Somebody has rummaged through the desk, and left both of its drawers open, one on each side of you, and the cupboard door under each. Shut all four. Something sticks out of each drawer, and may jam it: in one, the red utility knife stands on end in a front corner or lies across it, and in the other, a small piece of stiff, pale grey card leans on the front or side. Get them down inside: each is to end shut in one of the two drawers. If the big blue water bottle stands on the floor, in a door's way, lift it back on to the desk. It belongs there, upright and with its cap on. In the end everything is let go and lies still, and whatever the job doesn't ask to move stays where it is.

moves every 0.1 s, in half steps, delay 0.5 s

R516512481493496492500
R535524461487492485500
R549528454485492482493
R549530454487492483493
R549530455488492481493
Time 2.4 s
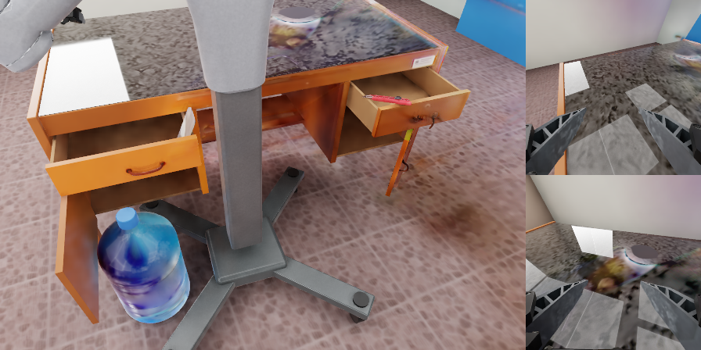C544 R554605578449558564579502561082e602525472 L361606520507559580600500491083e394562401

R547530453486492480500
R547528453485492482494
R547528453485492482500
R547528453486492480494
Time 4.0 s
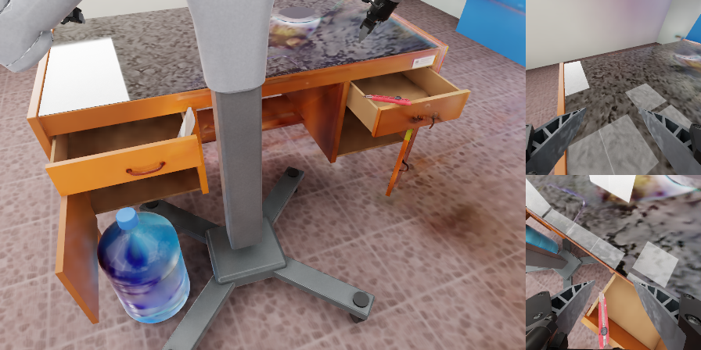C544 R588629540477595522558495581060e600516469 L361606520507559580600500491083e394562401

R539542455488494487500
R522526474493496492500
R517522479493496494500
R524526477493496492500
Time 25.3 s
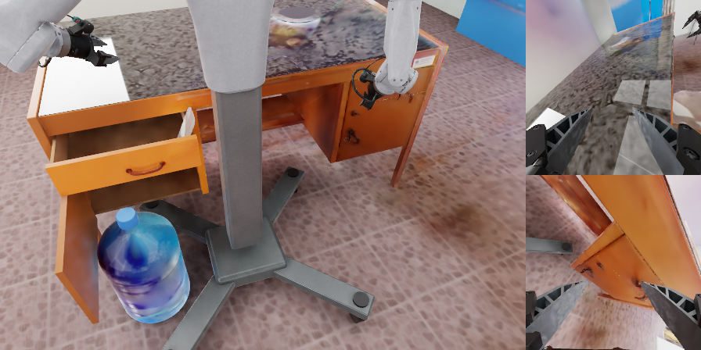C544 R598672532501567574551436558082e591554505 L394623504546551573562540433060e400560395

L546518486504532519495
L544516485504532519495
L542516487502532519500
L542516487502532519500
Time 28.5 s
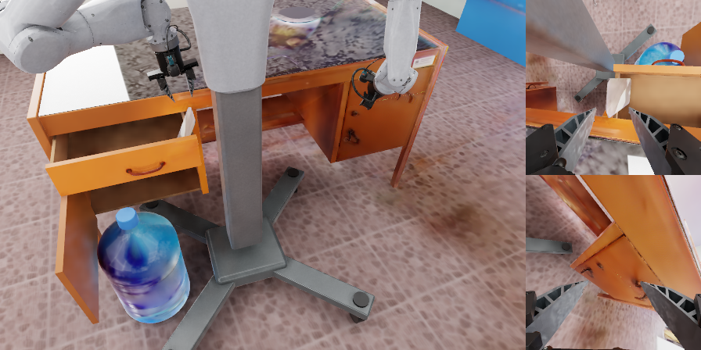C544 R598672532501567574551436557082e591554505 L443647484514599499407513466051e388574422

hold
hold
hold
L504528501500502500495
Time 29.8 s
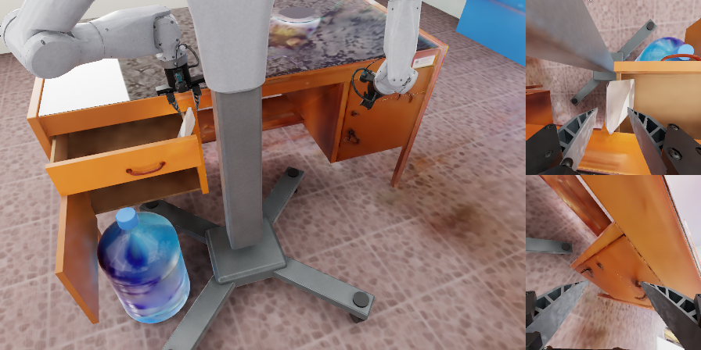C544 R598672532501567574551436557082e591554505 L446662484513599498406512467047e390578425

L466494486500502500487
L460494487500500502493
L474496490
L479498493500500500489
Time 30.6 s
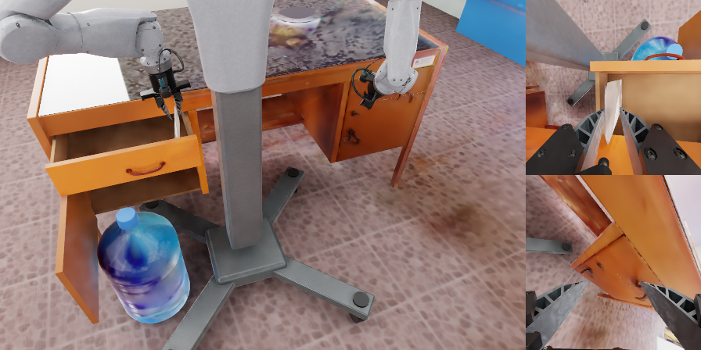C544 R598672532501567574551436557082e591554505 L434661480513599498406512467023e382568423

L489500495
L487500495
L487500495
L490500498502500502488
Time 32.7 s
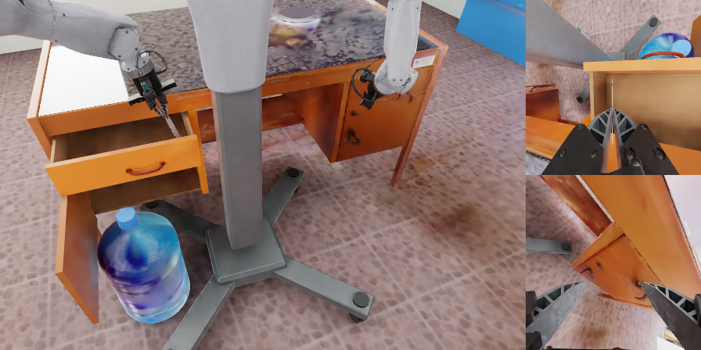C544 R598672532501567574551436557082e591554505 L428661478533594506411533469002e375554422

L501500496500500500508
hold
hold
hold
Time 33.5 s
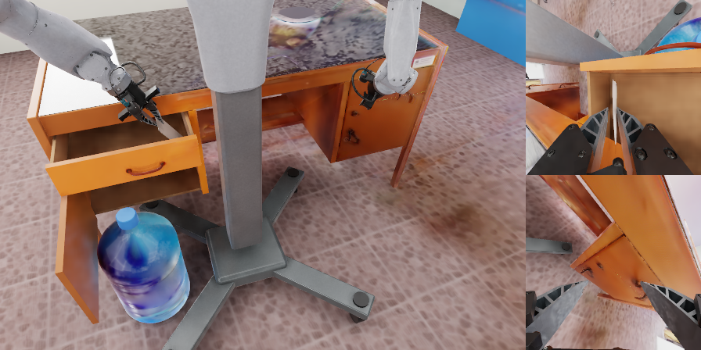C544 R598672532501567574551436557082e591554505 L425665477550586512419551471013e373549423

L469548493502498500513
L471552492500498500507
L477546495
L482540498
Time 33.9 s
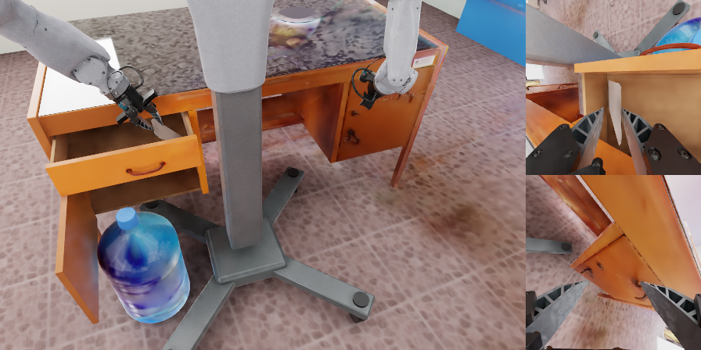C544 R598672532501567574551436557082e591554505 L422669475551586511419551472034e374551422

L476524497
L469508493
L461494491
L459484489
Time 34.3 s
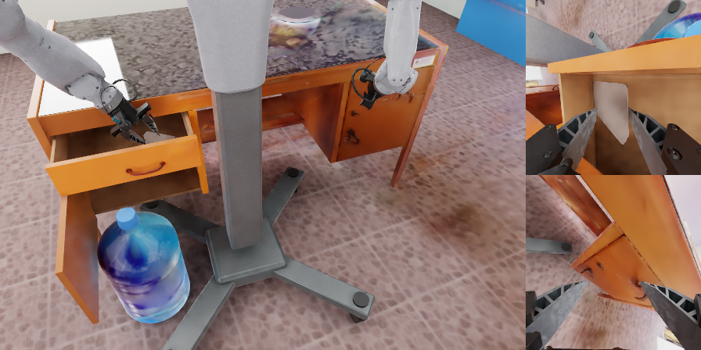C544 R598672532501567574551436557082e591554505 L416679473551586511419552471047e376557422

L466452488
L472424490
L482418488
L491426484
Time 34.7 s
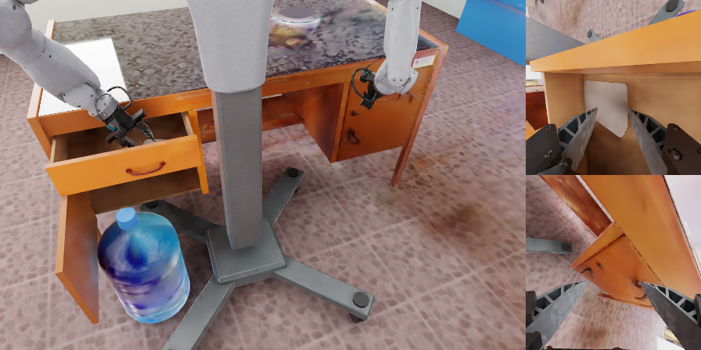C544 R598672532501567574551436557082e591554505 L411681471551585512420552471047e376557422

L497458487
L498488491
hold
hold
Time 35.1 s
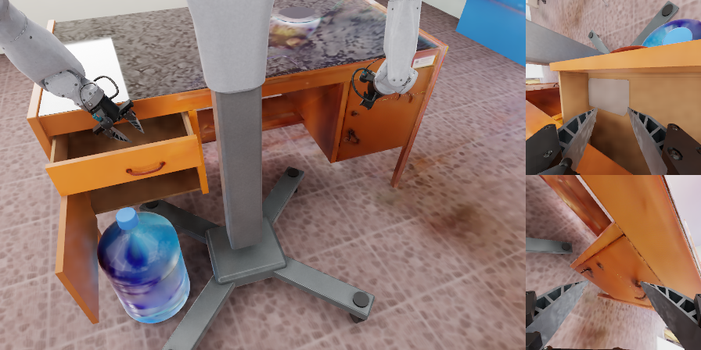C544 R598672532501567574551436557082e591554505 L406668470551585513420552471047e372545424

hold
hold
L484496478510490502500
L471490455518480502500
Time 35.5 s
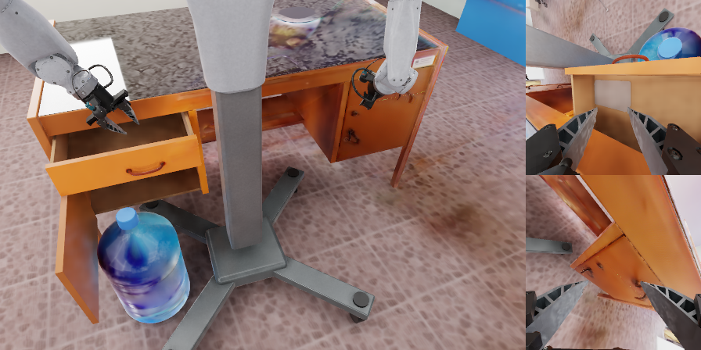C544 R598672532501567574551436557082e591554505 L406663469551585512419552471047e368535428

L467492425514478501489
L465496425516478501489
L465496427518478500485
L466498429518476500490
L468500431518476502486
L470498434518476500490
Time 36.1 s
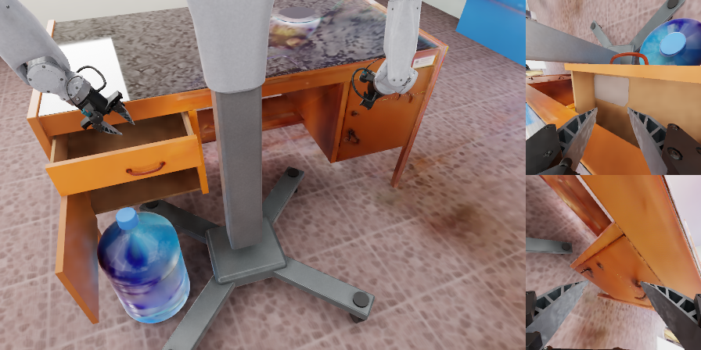C544 R598672532501567574551436557082e591554505 L401661463547583529423555468043e368531430

L468498433518476500486
L468500433518474502490
L473512435518474500491
L477524438520476500495
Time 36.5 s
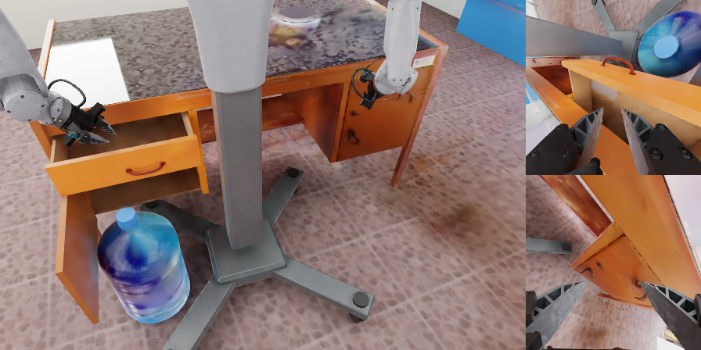C544 R598672532501567574551436557082e591554505 L393660451540577550428560464024e368532428

L486544454518480502494
L495560468514482501500
L498564491512484501500
L500566502512488503500
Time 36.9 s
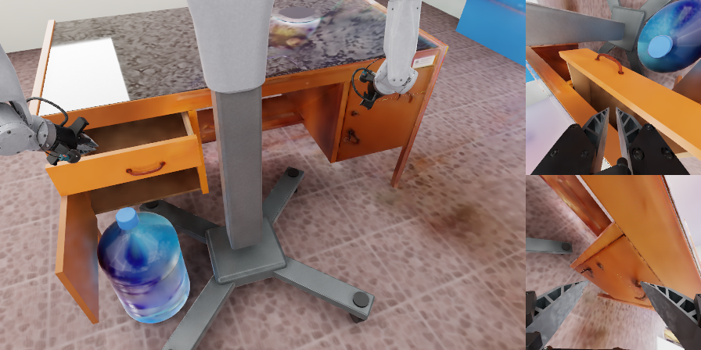C544 R598672532501567574551436557082e591554505 L386659439529568568436566461006e373541419

L490542528508494502500
L485522548
L477506558
L480500561e488492510
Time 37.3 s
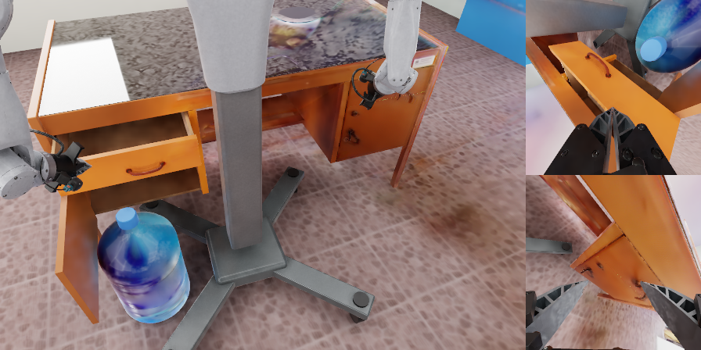C544 R598672532501567574551436557082e591554505 L385670431519560577441570460000e383556409

L479498565e486490509
L472494572506496501500
L471494576
L470494579
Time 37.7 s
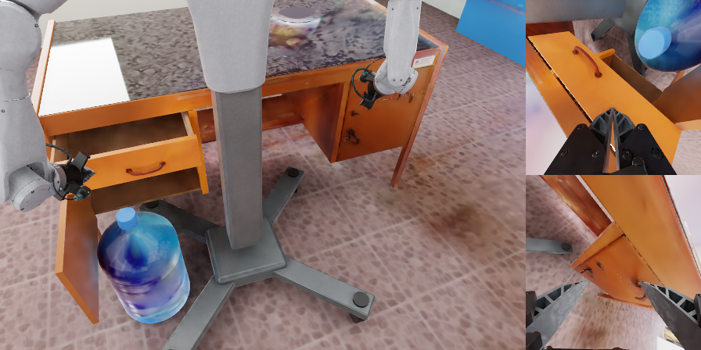C544 R598672532501567574551436557082e591554505 L382676438516559579441571460000e388564409

L470494579
L470494579
L471494574
L476492564
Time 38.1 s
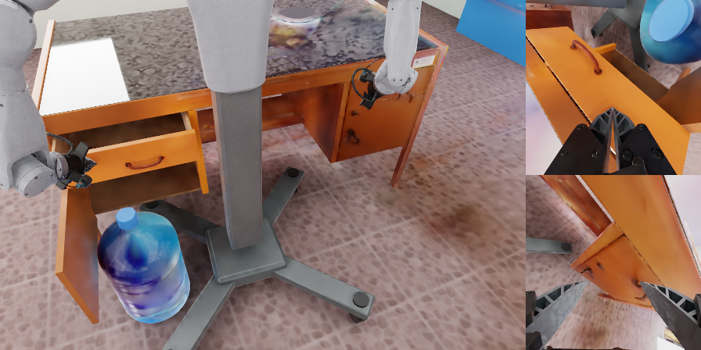C544 R598672532501567574551436557082e591554505 L379676449516559579442571460000e386563411

L480492553
L486494536
L486494534
L487494532
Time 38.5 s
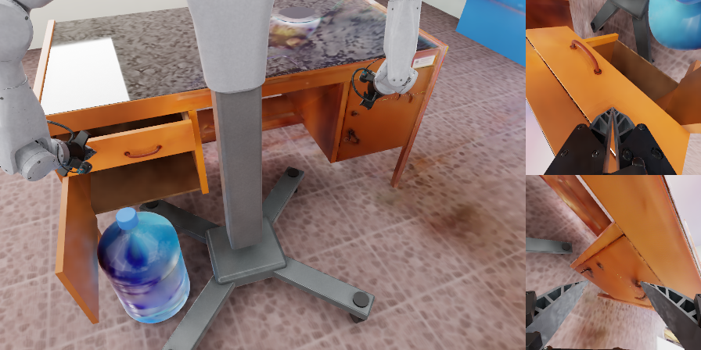C544 R598672532501567574551436557082e591554505 L375676462516559579442571460000e383562415

L487494532
L488494528
L488494526
L489494522
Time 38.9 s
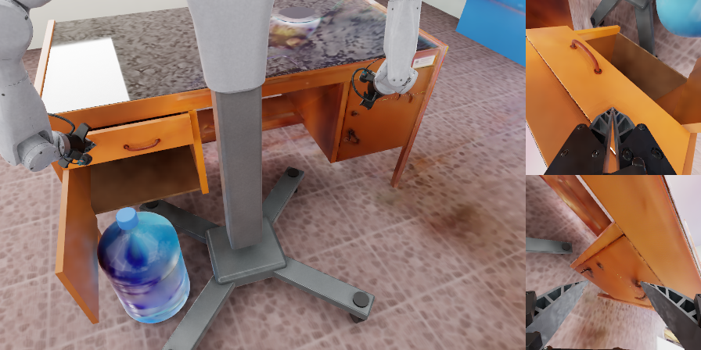C544 R598672532501567574551436557082e591554505 L372676468516558580442571460000e382562417

L489494522
L489494522
L489494522
L492494519
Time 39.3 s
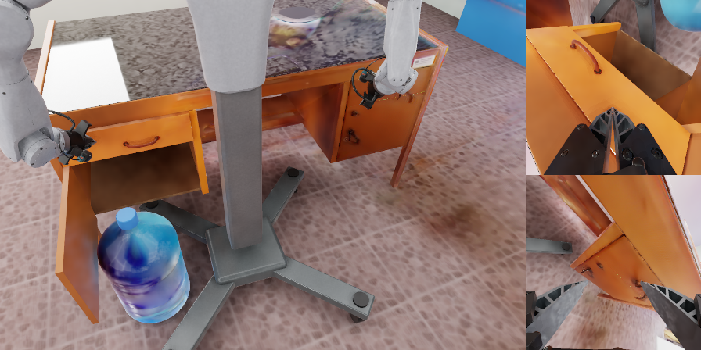C544 R598672532501567574551436557082e591554505 L371676472516558580442571460000e381562418

L493494515
L494494511
L494494511
L494494511
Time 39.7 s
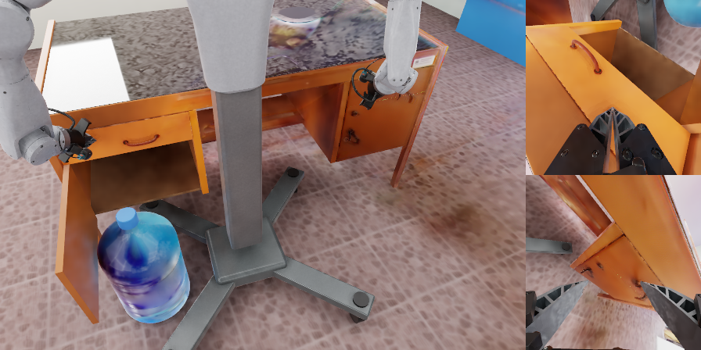C544 R598672532501567574551436557082e591554505 L371676474516558580442571460000e381563418

L494494511
L494496509
L497498505
L497498505
L511496480494498499514
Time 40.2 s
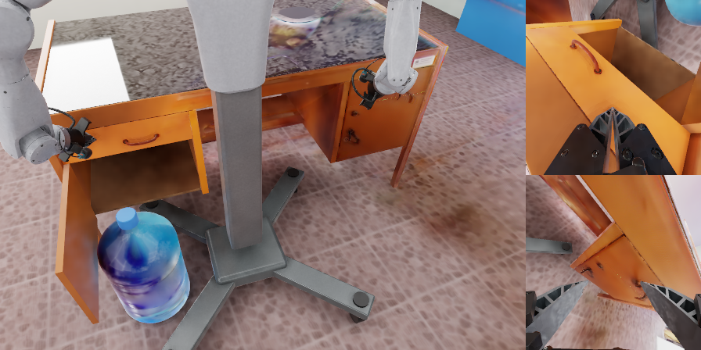C544 R598672532501567574551436557082e591554505 L370676475516558580442571460000e381563418

L522494454486496497509
L534502432477496495514
L540512423471496492509
L541520425468496489519
L539528427463494490514
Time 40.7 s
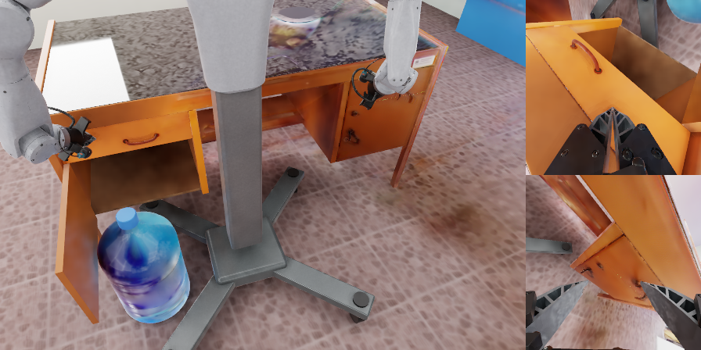C544 R598672532501567574551436557082e591554505 L370675475515558580442571459004e380561418

L535532436461492489521
L533534442462492487515
L530534447463494490521
L527534451463494490515
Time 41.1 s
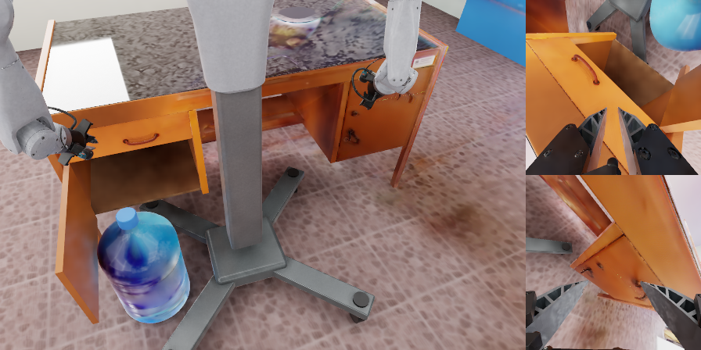C544 R598672532501567574551436557082e591554505 L376677462515571569447564445024e377553418

L527534453463492490519
L527536453465492490512
L531540454465492490513
L531542452463492490509
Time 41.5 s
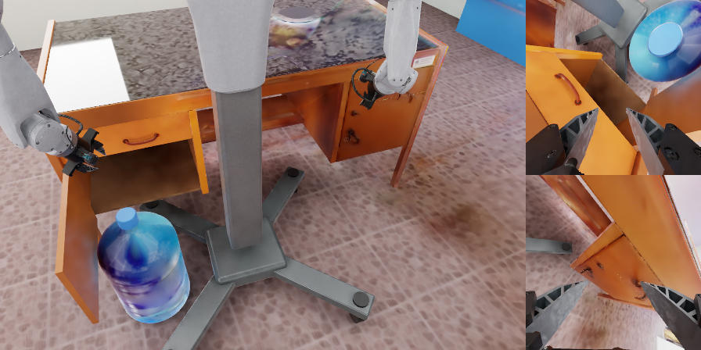C544 R598672532501567574551436557082e591554505 L381684451516587547455549426051e375550419

L527538459467492491509
L522534464473494492505
L521528470479496493500
L513516480489498495500
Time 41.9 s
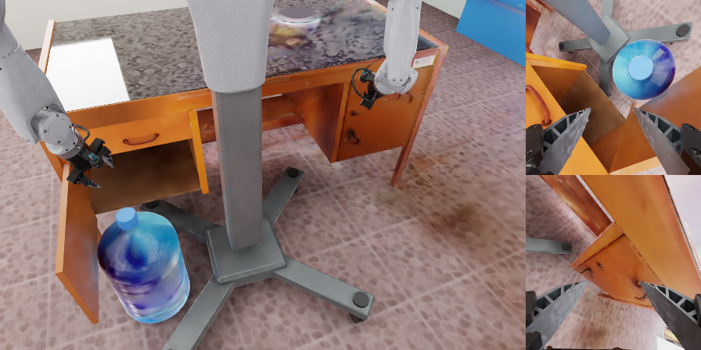C544 R598672532501567574551436557082e591554505 L386692441520595524463530412072e375552419

L512514482491498496500
L511516476486498497500
L516516481486498497500
L514514485491498496500
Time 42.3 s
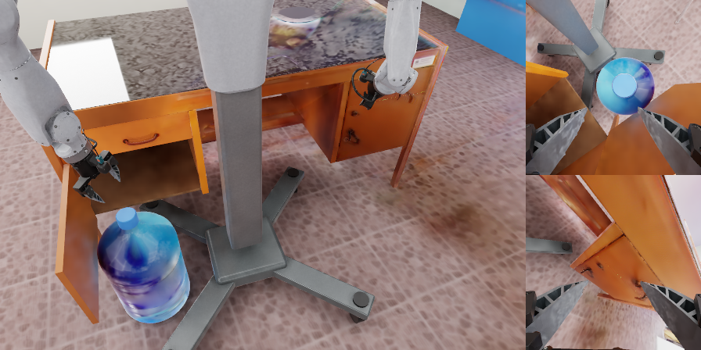C544 R598672532501567574551436557082e591554505 L389698434525597505468513406081e378557420

L512510484493498496500
L508510481492498498500
L510510484492498498500
L512510484493500496500
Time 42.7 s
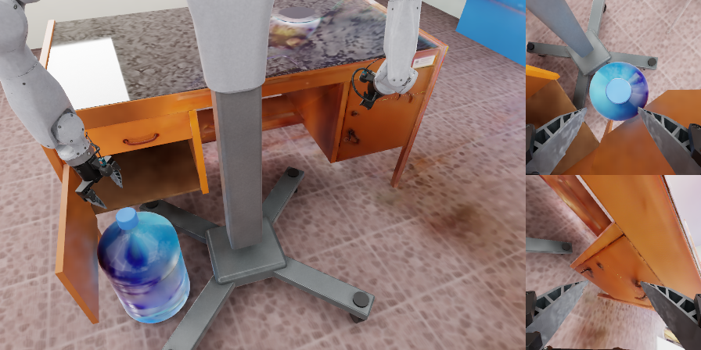C544 R598672532501567574551436557082e591554505 L391701432526596498470506405081e379561420

L512508484493500496500
L507506487
L508502492
L506500489
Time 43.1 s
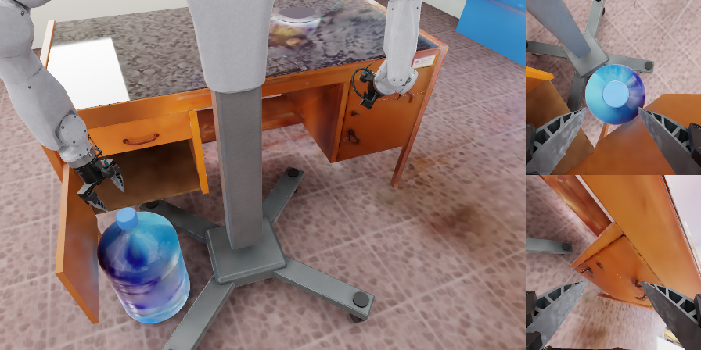C544 R598672532501567574551436557082e591554505 L392703430527596495472503404081e380563420

L506500489
L506500489
L506500489
L506500493
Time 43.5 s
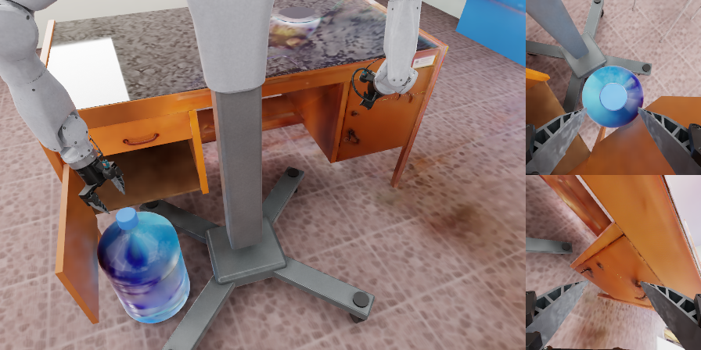C544 R598672532501567574551436557082e591554505 L392704429528596492472501404081e381565421

L503500495
L501500496
hold
hold
hold
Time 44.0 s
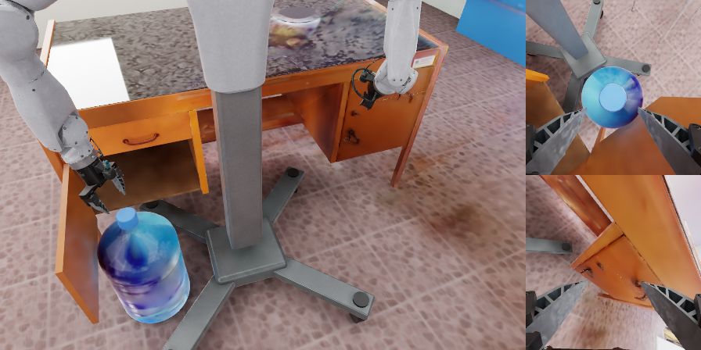C544 R598672532501567574551436557082e591554505 L393704429529595492472500404081e381565421

L509528498
L517554496
L524560503
L515552505
L511542505
L505524505
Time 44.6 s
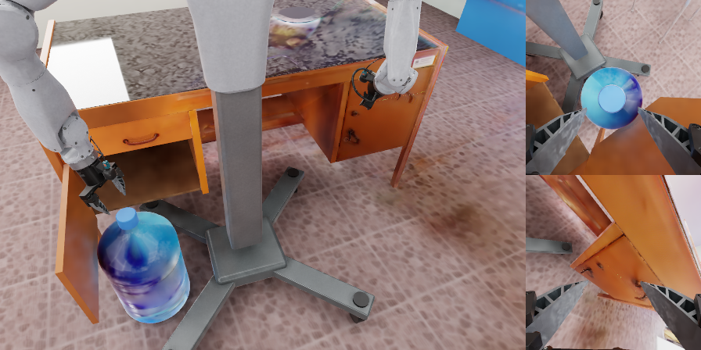C544 R598672532501567574551436557082e591554505 L393706427529595491471499404081e383567421

L505518505
L503520505
L507520506
L505518505
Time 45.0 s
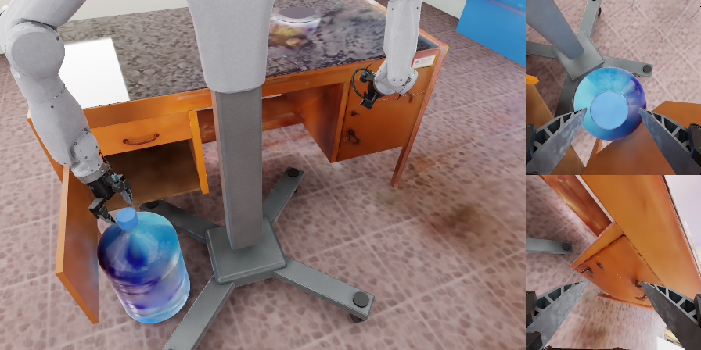C544 R598672532501567574551436557082e591554505 L397716426529595491472500404081e389576423

L503514505
L503512505
L501512506
L503512507
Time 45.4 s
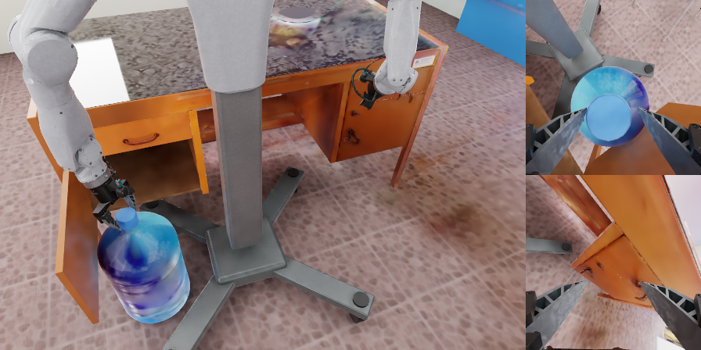C544 R598672532501567574551436557082e591554505 L398720426529595491472499404081e393581425

L503512505
L501506504502500500460
L499502506500500500460
L497500505500500500460
